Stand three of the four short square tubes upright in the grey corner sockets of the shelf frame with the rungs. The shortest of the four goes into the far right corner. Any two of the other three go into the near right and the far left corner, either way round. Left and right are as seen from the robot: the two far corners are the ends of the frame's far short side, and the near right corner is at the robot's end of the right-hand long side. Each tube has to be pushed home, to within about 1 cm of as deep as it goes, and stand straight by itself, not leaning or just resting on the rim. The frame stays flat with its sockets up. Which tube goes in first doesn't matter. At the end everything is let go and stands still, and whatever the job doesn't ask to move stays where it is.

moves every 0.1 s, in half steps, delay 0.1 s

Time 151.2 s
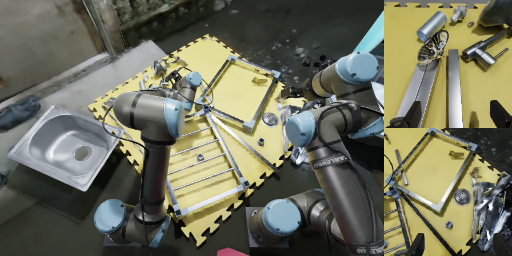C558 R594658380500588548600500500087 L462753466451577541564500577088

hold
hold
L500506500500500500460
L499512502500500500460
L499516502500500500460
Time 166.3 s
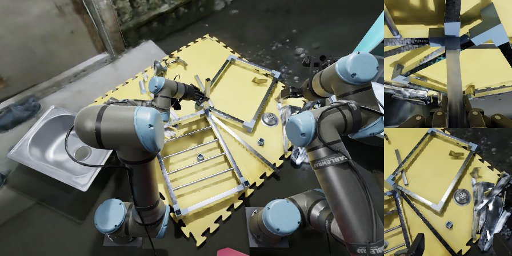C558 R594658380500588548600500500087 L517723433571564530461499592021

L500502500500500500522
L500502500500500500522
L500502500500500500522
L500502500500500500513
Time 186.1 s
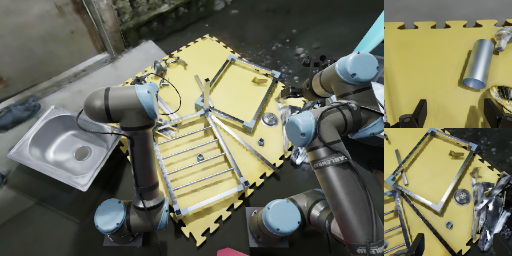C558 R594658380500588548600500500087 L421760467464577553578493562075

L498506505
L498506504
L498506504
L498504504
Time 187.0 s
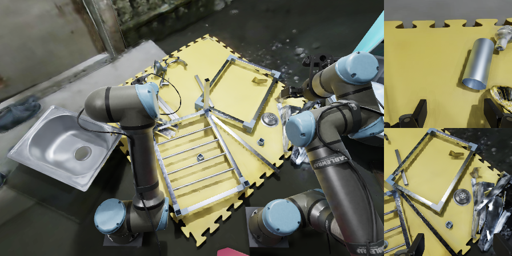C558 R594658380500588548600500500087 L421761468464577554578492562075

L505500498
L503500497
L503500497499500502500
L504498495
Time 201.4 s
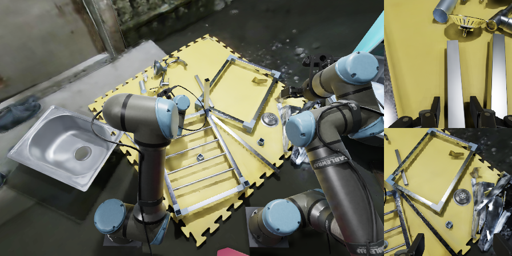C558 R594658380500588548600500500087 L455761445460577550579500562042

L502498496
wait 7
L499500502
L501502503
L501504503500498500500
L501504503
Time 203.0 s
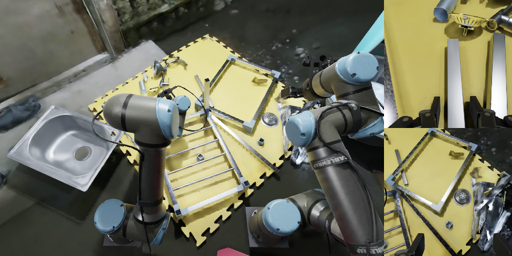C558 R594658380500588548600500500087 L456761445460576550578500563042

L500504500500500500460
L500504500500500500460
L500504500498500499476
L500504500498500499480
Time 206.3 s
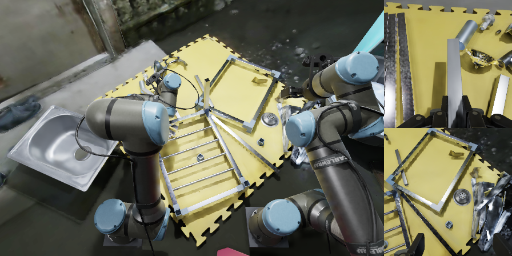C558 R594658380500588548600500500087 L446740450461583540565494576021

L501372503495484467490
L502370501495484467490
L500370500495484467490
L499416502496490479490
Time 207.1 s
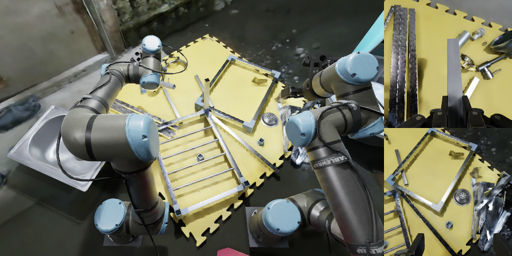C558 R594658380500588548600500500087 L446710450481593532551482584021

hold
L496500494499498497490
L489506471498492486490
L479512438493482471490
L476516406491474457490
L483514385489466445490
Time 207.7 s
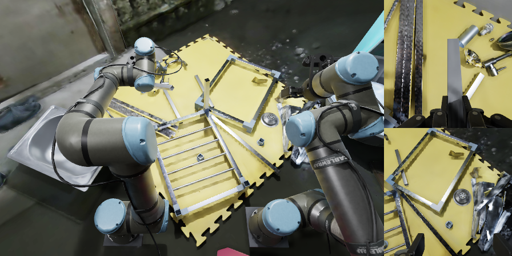C558 R594658380500588548600500500087 L443712440493596527540478589021

L494512370491460437490
L508504368491454431490
L520496376492454429490
L531488391494454430490
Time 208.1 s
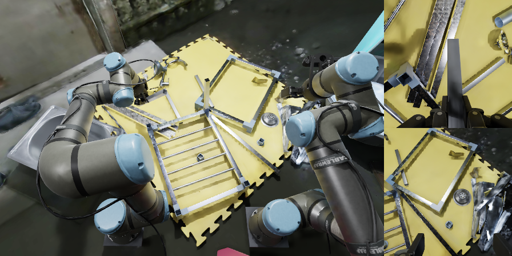C558 R594658380500588548600500500087 L444714420522595524509473596021

L534482410497456437490
L533480431498460445490
L526482452499470458490
L516488474500480471490
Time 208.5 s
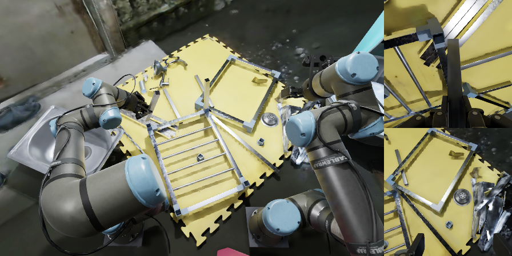C558 R594658380500588548600500500087 L450710403551579533471480594021

L507494490500492489490
hold
hold
hold
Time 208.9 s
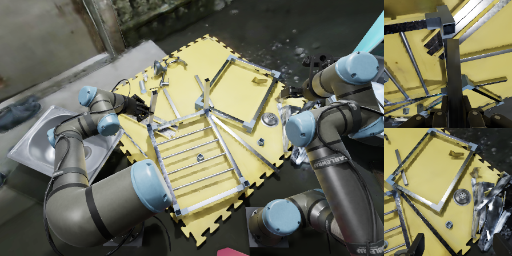C558 R594658380500588548600500500087 L451710401554577535467481592021

hold
L492508499
L481526494
L475534491
L485522493
L496506498
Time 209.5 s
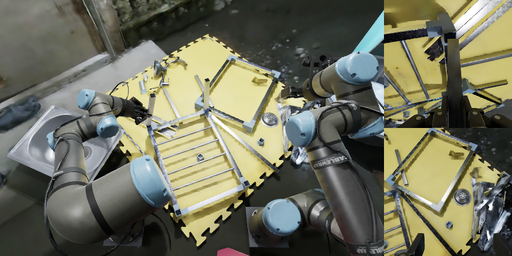C558 R594658380500588548600500500087 L448714400554577535467481592021

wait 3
L500504500
L500506500
L500508500
L501506498
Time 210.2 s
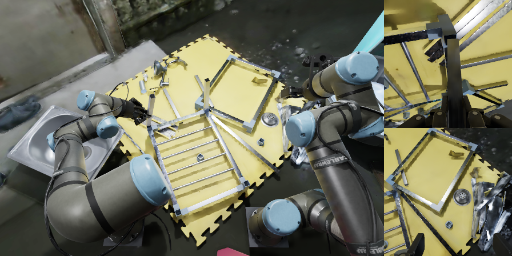C558 R594658380500588548600500500087 L448714400554577535467481592021

L501506498
L500506500
L500506500
L500506500
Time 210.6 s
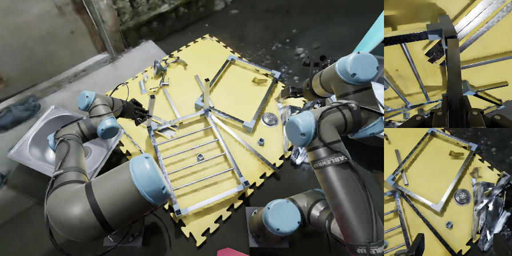C558 R594658380500588548600500500087 L448715400554577535467481592020

L501506498
L500506500
L500508500
L500506500
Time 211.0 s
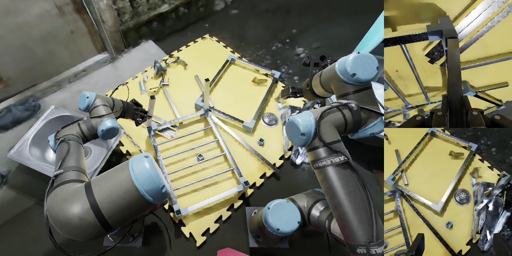C558 R594658380500588548600500500087 L448716400554577535467481592020

L500506500
L500506500
L500508500
L501508498
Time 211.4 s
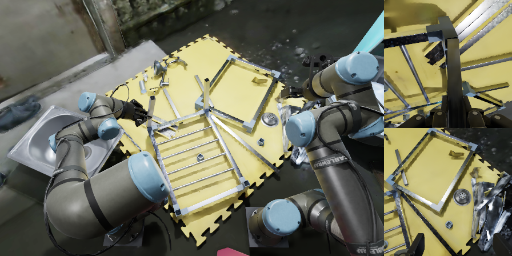C558 R594658380500588548600500500087 L448717400554577535467481592020

L501506498
L501506498
L500506500
L500508500
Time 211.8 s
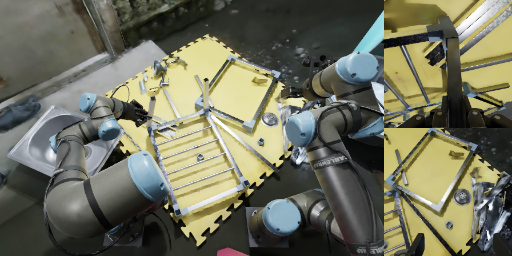C558 R594658380500588548600500500087 L448718400554577535467481592020

L500500500
L500500500
L501498498
hold
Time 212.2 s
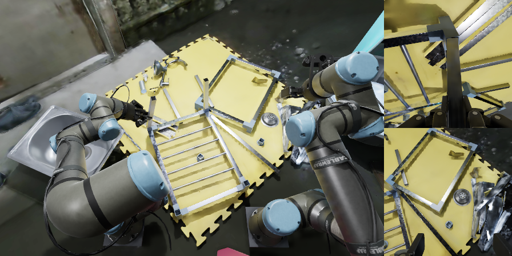C558 R594658380500588548600500500087 L448718400554576535467481592021

hold
L500500500
L503502499
L507502499
L510502498
L507502499
L503502499499500497490
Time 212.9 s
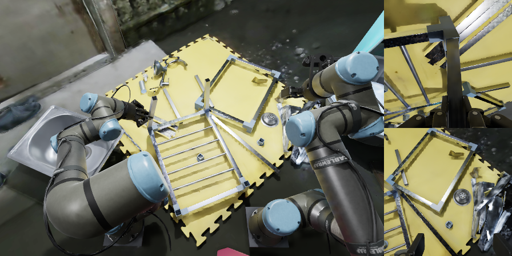C558 R594658380500588548600500500087 L449718400554577535467481592021

L497502501497500492490
L492502503494500489490
L489502506493498486490
L487502505493500486490
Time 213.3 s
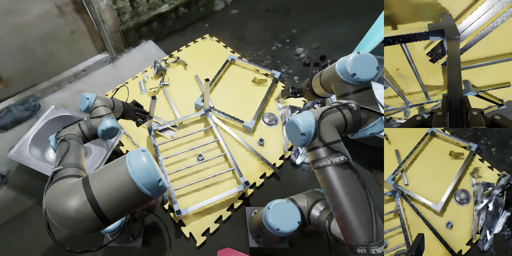C558 R594658380500588548600500500087 L448718401558574533466485593021

L487502505495500487490
L487502505495500487490
L486504507495498487490
L484504506495500487490
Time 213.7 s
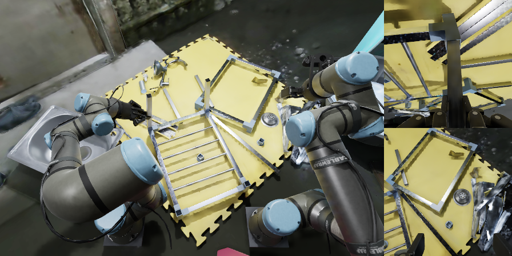C558 R594658380500588548600500500087 L446718402564570531464492593021

L484504506494500489490
L484502506494500489490
L486504507496500489490
L487504505496500489490
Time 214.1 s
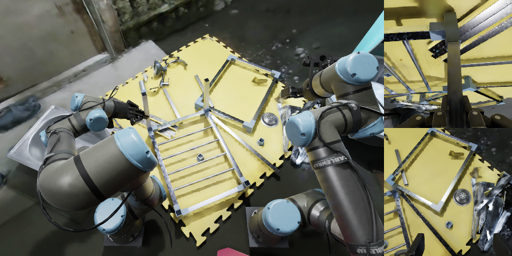C558 R594658380500588548600500500087 L444719402569567528464497593021

L492504503499500493490
L495504502
L497508503
L497512501
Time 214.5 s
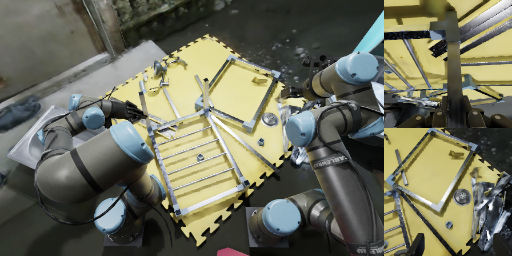C558 R594658380500588548600500500087 L442720403571565528464499593021

L498512499
L498508499
L498508499
L498508499
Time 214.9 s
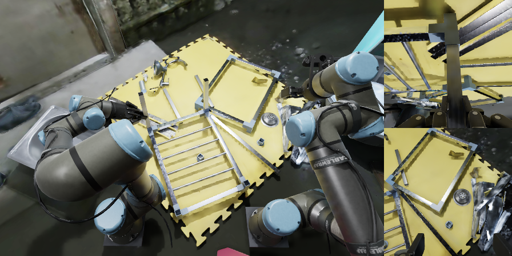C558 R594658380500588548600500500087 L442721403571564528464499593021

L499508497
L501508498
L501508498
L500508500
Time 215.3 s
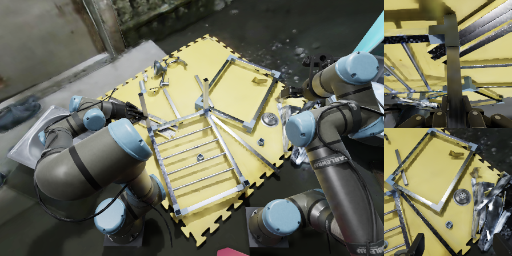C558 R594658380500588548600500500087 L442722403571565528464499593021

L500508500
L501508498
L500500500
L500500500
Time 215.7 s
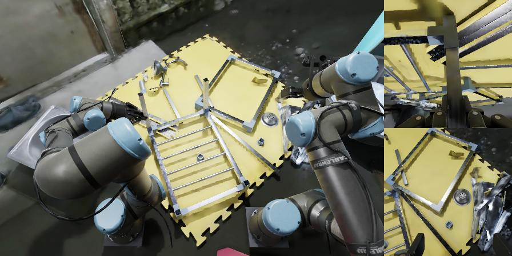C558 R594658380500588548600500500087 L442723403571564528464499593021

hold
hold
hold
L500500500500500500522
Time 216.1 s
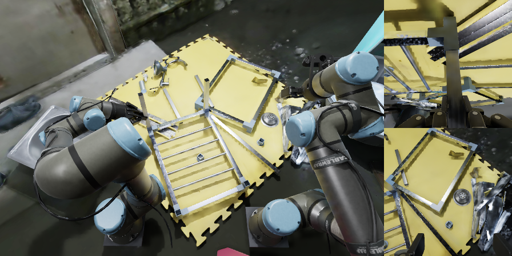C558 R594658380500588548600500500087 L442723403571564528464499593021

L500500500500500500522
L500500500500500500522
L500500500500500500513
hold
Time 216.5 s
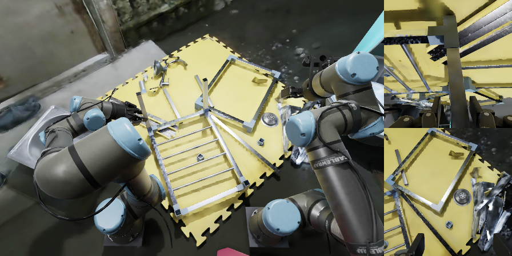C558 R594658380500588548600500500087 L442723403571564528464499593042

hold
hold
hold
hold
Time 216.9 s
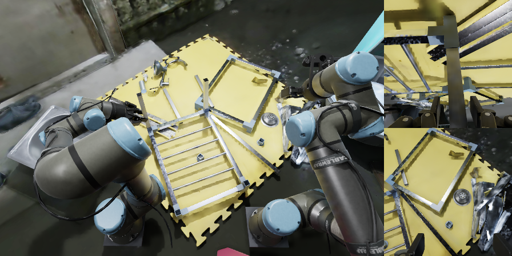C558 R594658380500588548600500500087 L442723403571564528464499593043

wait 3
L480482491
L459464484
L440438478
L440428478
L438416477
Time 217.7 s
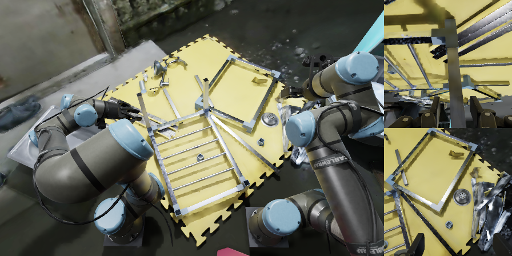C558 R594658380500588548600500500087 L433714400571564528464500593043

L438412477
L459442484
L484476493
hold
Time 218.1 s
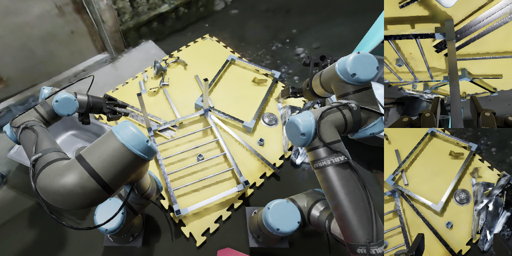C558 R594658380500588548600500500087 L425703397571564528464499593043

hold
R491496516
R464482556503494499500
R423468615504490500500
R378462667507484499500
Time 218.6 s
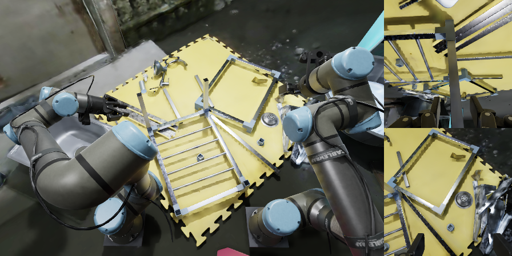C558 R590656386499587549600500502087 L426703397571564528464499593043

R340472698508482501500
R312486707509480500500
R299504697508480501500
R304520669508482501500
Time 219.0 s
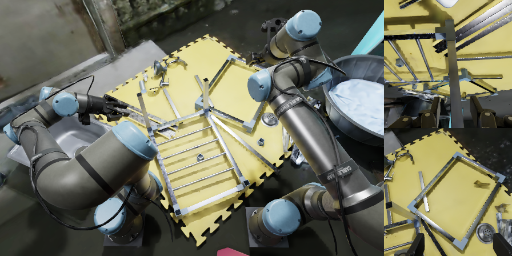C558 R556652425493584553599499515087 L426703397571564528464499593043

R335528630506486501500
R388524579504492500500
R449510536
R488502508
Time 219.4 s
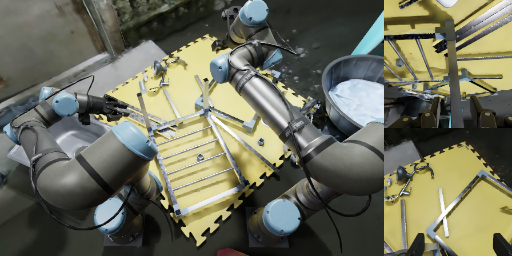C558 R533656443489583555598499521087 L426703397571564528464499593043

hold
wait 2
R490508507
R466532522502496501500
R432568544502494501500
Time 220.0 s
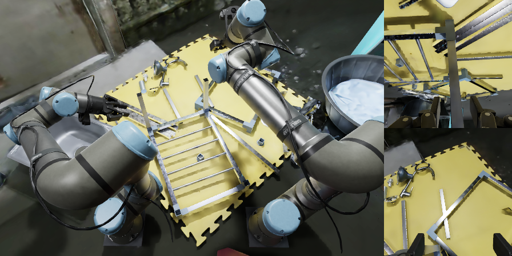C558 R531657444488582555598500521087 L426703397571564528464499593043

R399608560504492502500
R371642568504490502500
R353670564504488500500
R344694555504488500500
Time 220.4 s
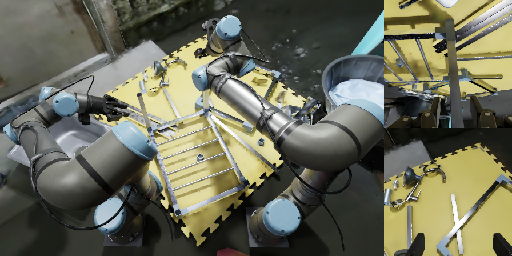C558 R510680456484581557596500527087 L426703397571564528464499593043

R344710540504488500500
R352720522505488502500
R366718502505486502500
R382706485505488502500
